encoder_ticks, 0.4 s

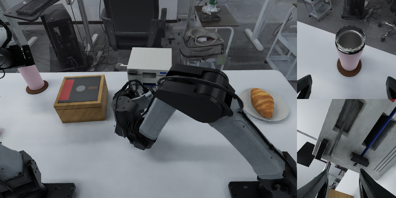R joints 65 139 68 71 68 61, 349 68 87, 100 -6 0, -2 -48 -87, 42. L joints 22 82 57 -14 0 0, 386 470 185, 72 30 -63, 38 -93 0, 98. Camera -178 0 563, 70 1 -71, 0 -100 -2
2785,3628,2816,2859,2823,2742,42,2302,2975,2694,1886,2049,2051,98

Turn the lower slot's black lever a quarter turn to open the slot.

2780,3653,2808,2879,2832,2158,44,2302,2975,2694,1886,2049,2051,98
